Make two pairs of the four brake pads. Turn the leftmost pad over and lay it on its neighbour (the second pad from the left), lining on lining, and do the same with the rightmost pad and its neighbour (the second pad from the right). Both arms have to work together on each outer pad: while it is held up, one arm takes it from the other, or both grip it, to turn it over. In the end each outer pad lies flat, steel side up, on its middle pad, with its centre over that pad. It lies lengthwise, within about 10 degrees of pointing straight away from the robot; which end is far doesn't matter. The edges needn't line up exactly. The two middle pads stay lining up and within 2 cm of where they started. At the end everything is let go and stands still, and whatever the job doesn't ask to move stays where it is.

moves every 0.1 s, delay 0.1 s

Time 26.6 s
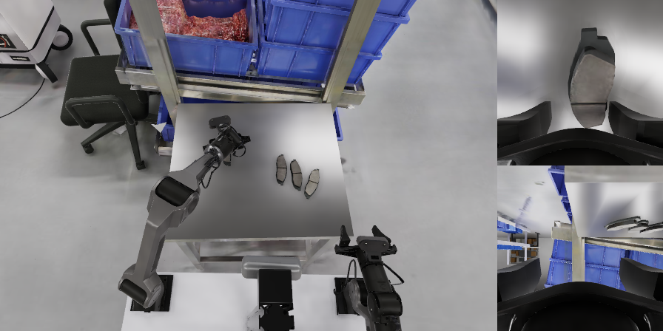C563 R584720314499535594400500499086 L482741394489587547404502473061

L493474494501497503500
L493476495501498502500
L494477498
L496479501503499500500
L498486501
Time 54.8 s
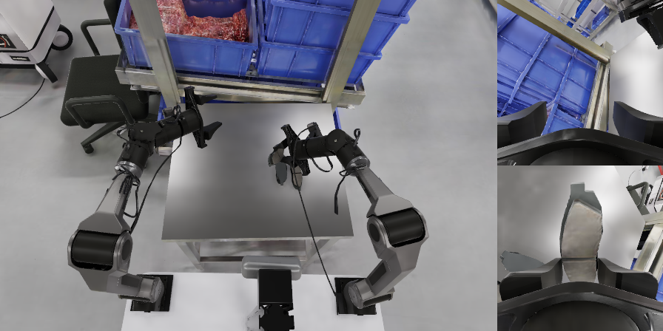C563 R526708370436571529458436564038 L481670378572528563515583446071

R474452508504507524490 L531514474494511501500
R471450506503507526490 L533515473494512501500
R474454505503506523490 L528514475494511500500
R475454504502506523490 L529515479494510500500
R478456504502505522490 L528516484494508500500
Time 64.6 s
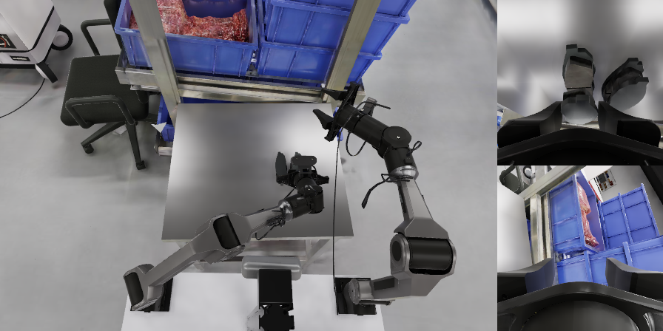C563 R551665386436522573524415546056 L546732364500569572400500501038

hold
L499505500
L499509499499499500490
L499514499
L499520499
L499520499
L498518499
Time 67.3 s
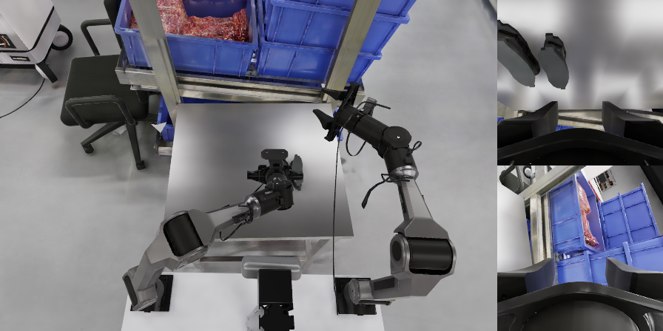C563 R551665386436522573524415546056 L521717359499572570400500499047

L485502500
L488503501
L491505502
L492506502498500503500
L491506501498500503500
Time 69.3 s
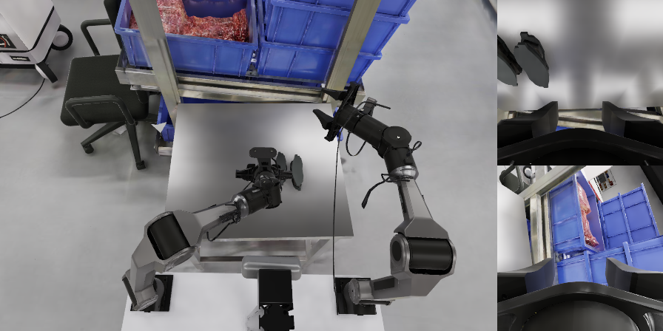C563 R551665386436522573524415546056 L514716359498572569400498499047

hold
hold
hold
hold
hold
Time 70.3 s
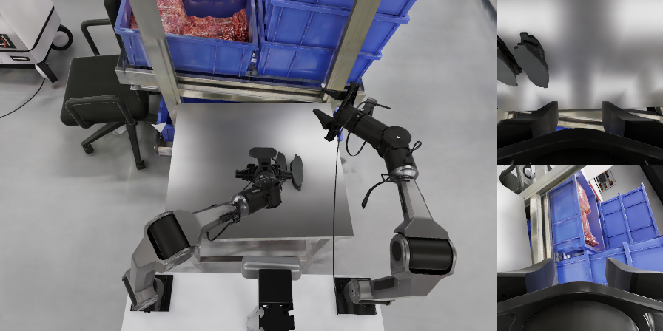C563 R551665386436522573524415546056 L514716359498572569400498499047

hold
hold
hold
hold
hold
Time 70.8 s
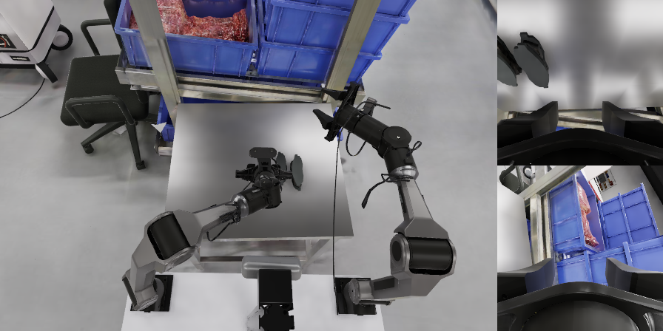C563 R551665386436522574524415546056 L514716359498572569400498499047

done
